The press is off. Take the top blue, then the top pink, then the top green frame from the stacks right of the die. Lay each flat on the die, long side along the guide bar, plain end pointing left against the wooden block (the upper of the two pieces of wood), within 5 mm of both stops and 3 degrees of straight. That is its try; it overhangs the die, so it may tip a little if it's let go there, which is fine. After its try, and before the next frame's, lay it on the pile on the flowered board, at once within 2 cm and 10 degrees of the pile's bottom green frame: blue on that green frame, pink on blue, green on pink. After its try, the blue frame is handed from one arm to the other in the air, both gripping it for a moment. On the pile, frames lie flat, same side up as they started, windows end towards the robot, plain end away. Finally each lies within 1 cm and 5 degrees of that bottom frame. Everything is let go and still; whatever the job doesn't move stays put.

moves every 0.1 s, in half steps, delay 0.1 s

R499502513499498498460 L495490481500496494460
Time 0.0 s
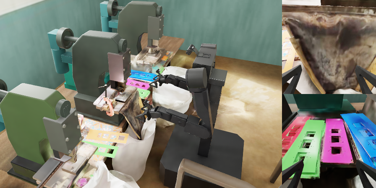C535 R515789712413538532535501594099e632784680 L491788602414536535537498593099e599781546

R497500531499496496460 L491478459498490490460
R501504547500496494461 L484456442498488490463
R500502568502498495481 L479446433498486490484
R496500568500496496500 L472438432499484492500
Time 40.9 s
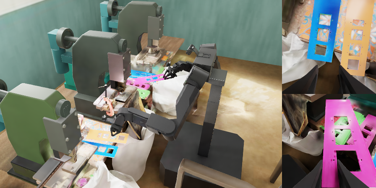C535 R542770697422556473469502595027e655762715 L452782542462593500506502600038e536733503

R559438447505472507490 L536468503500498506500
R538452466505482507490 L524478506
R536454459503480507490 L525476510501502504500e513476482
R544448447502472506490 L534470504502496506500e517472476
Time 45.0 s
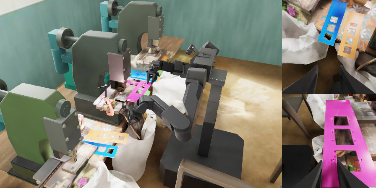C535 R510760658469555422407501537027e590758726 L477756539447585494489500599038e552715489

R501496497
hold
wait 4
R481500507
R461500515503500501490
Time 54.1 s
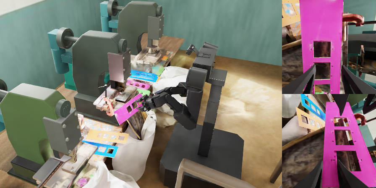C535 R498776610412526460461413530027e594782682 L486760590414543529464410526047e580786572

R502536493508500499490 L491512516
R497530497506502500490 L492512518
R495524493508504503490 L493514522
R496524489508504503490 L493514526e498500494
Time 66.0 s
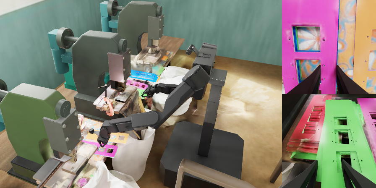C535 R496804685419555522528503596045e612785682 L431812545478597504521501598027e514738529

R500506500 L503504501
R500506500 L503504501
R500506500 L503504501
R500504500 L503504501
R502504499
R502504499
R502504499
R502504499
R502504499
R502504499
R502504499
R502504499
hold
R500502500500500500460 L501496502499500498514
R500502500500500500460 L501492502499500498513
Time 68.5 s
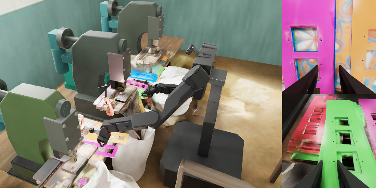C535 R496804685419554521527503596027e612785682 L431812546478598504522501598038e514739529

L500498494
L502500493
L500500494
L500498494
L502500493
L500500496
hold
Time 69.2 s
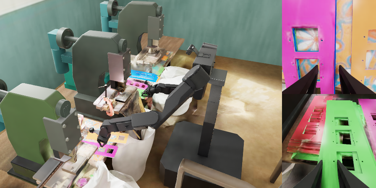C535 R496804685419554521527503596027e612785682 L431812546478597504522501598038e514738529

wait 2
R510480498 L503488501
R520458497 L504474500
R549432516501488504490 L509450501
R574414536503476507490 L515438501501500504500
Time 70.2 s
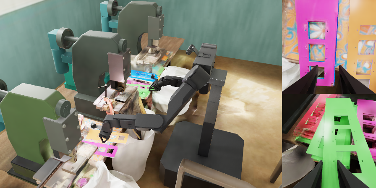C535 R512795693419558504508504600027e628779699 L436799543476597502517502598038e521737519

R541440517506484510490 L518474508502500506500
R549430498502476510490 L524470506503496507500
R565422501506474510490 L535466502503498507500
R541436506506486510490 L523478504
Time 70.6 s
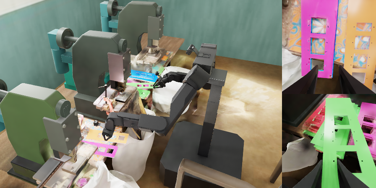C535 R522790696419558492494505600027e637773708 L441794543473596501514503599038e526737514

R538436492506484510490 L518474508500500506500
R547428478502476510490 L524472508502496506500e518482474
R563422485505472509490 L534468504501498508500e525476465
R540440493508482510490 L522476496496502506500
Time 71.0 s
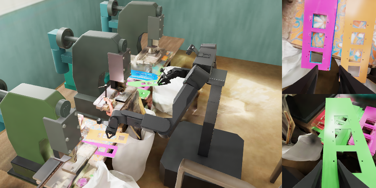C535 R531782696420557482482506598027e646766716 L445789543469595502509501600038e530736509

R539440485506482510490 L527480509500502504500
R552434474502474510490 L529476508502498506500
R567426479505470509490 L535470508502500506500
R541442489505482509490 L522474502
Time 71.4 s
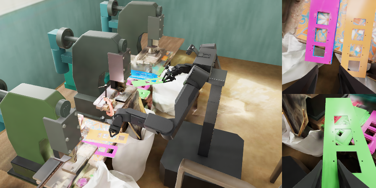C535 R541775695423556471468505595027e654756723 L450785542466594500507503600038e534733505

R540444481504480509490 L522474507502500506500
R552438469501474508490 L530474506502496506500
R566434477507470506490 L536470503500498506500e520472473
R542446480505478509490 L522476507e510472481
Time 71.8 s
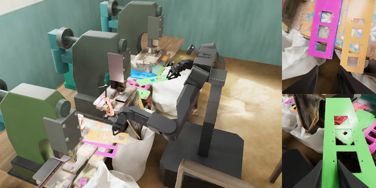C535 R550768694426555461456505590027e660744730 L455780541462593499503502600038e538731501

R526450467505474507490 L529466502498500507500
R523442448501462508490 L545466504503494507500
R491452443505462509490 L550464507503498507500
R453468443505470509490 L537460507501498508500
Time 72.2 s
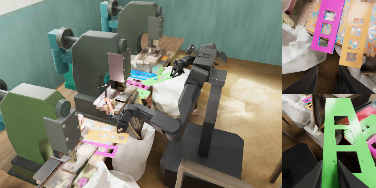C535 R556762691435556449441504580027e660735736 L461774540459591497498502600038e541726497

R438476434499472509490 L531464508501498508500
R461486453496482506490 L521478509
R459488456496484506490 L521482505501500504500
R453490450500480504490 L522480502
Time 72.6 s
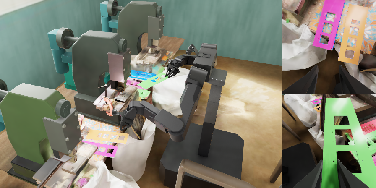C535 R546760683442556441430502571027e644740740 L466768540455589496495502600038e545723494

R434480440495476510490 L527476503500500504500
R459482456495482508490 L517482504
R461490459497484503490 L518486508501500502500
R454492451500480504490 L519486504501498504500
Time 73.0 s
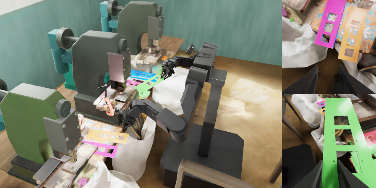C535 R537760676449556434422502562027e628748739 L469765540453588495493501600038e547720492

R433482442497476508490 L520482503
R459484456496482506490 L514488503e503482492
R460488462498484505490 L513486506501500502500
R457492454500480504490 L516484502500498504500
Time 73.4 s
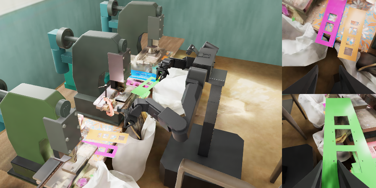C535 R527760669457555428415502553027e613751737 L472762539451587495491501600038e548718491

R446482450498482507490 L517488506
R457482454497484508490 L517488504501500502500
R469490465500486504490 L513486501
R471490470499488503490 L512488504499500503500
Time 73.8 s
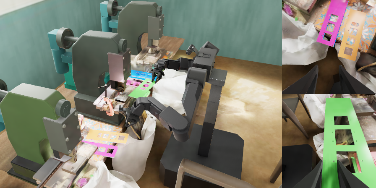C535 R518761664464555425410502544027e601753734 L474760539450586494489501599038e549716490

R486484473498490505490 L510494505
R489484476498492505490 L509494507
R491486476500490506490 L508492503
R487482471498490507490 L510494503501502502500
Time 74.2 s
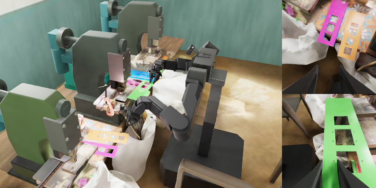C535 R514761662467555423409502541027e595752733 L475758539449586494488501599038e550715489

R487480473498490507490 L510494503
R491484476500490504490 L510494503
R491484476500492504490 L510494503501500502500
R491484476498492507490 L510494503
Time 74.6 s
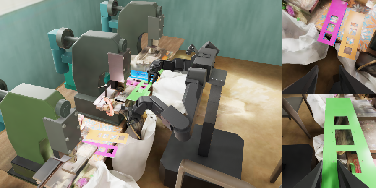C535 R512761660470555422407502538027e591752732 L476757539448585494488500599038e551715489

R496484478498492507490 L508496505
R499484481500494506490 L504496505
R502484484500496506490 L503498503
R504484483500496506490 L503498503
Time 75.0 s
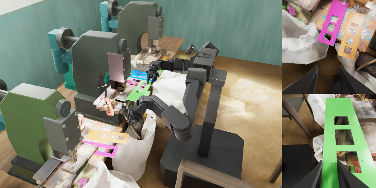C535 R510761659471555422407502536027e589752731 L477757539448585493488500599038e551715489

R504484483500494506490 L503498503
R504484483498494507490 L503498503
R502486484500496504490
R502488489
R503490492
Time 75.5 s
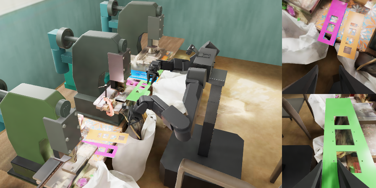C535 R510761658471554421407502536027e588752731 L477756539447585494488500599038e551714489

R502494495
R503498497
hold
hold
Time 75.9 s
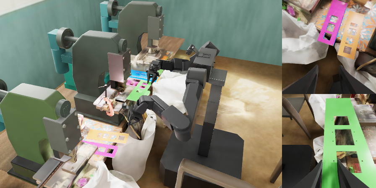C535 R510759657471554421406501535027e587751731 L477756539447585494488500599038e551714489

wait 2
R481502507
R463504514502502499490
R433506528506506498490
R422512536507506495490
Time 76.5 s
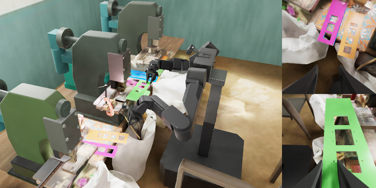C535 R507758657472554421406499533027e584750730 L478756539448585494488500599038e551714489

R424516538507508495490
R426522530504508494490
R435526525502506495490
R446524521502508495490
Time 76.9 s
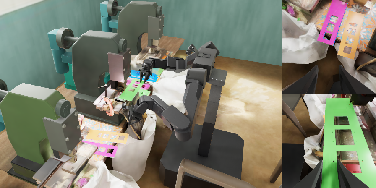C535 R496759661471556423406498534027e576746728 L478756539448585494488500599038e551714489

R455518517500506496490
R459516516
R458512514500506496490
R475508512500506496490
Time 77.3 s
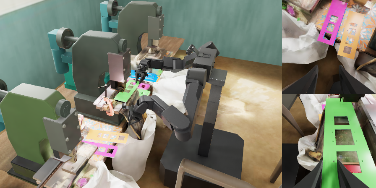C535 R487762662471557423406498535027e569745725 L478756539448585494488500599038e551714489

R482510509
R482512505
R479510502
R483506500
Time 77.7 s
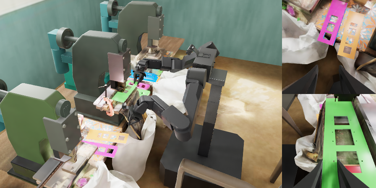C535 R484763662470557424407499536027e566744723 L478756539448585494488500599038e551714489

R486508503
R487510501
R489510498
R491506499
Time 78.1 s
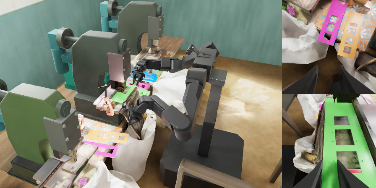C535 R482763660470557424407499536027e565744722 L478756539448585494488500599038e551714489

R491506499
R491506499
R491506499
R493506498
R493506498
R493504498
R493504498
R493504498
R495504498
R495504498
R495504498
R495504498
R518496497 L502500510507496502510
R540486498499500498490 L505502519512492504510
R566486498 L506502532519492505506
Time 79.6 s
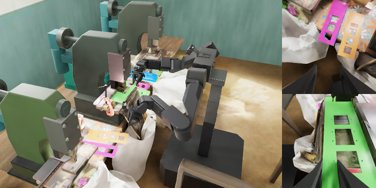C535 R481763660470559425407499537027e564744722 L478756539448585493487500599042e551714489

R585494498 L505502541524492508500
R592502499500496500490 L505498541524492508500
R564502505 L503496531517496506500
R562500504 L501496530517494506500
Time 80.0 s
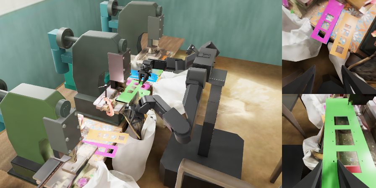C535 R495760658471558424407500536027e575748726 L480757545445583501480486597047e553724491

R571502501 L501498532520490507500
R589506502 L505498541524492508500
R563502508 L503498531517496506500
R558498501500500504490 L500494528517494506500
